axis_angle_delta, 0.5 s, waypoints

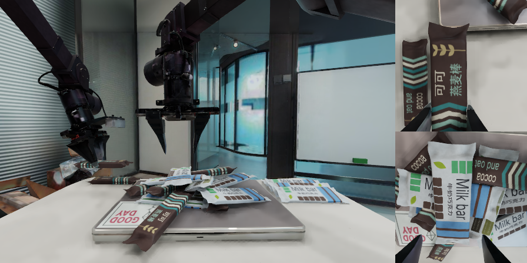R 347 33 127, 0 -3 -100, 7 -100 3, 57. L 436 258 79, -5 -39 -92, -100 2 5, 34. Camera -34 -11 181, 100 1 -5, 1 -100 0

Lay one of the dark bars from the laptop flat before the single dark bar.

right position: -1.0 0.4 -2.4; rotation: -0.71 0.71 -0.01 4.3; gripper: 6.2
left position: 0.9 0.4 -2.8; rotation: 0.23 -0.56 -0.79 0.3; gripper: 0.0
